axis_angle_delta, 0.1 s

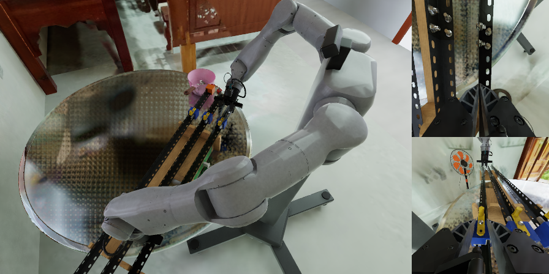R 370 -72 134, 0 88 -47, 100 0 0, 21. L 389 527 103, -1 -6 -100, -100 -2 1, 2. Camera 120 640 940, 26 -56 -78, -91 -42 0

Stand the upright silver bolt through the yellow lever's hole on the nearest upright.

right position: -0.2 -0.5 3.2; rotation: -0.47 -0.71 0.53 2.3; gripper: 2.0
left position: 0.0 0.0 0.0; gripper: 0.0
